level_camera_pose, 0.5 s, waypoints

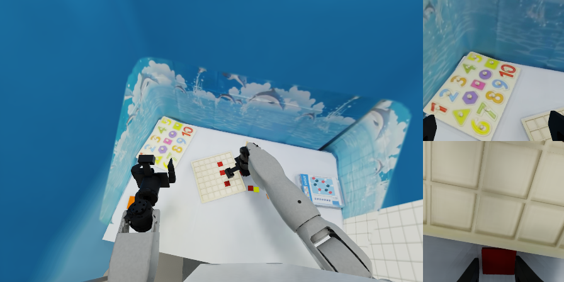R 154 901 341, 1 100 -3, -46 3 89, 28. L -194 619 273, -1 39 92, 100 1 1, 89. Base. Head 0 60. Camera 913, -1 87 50, 100 1 0
R538725335501600497454503589028 L451655318499539592600501501089 B500500500 E500500

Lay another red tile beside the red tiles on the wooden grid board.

R538725336501600498454502589021
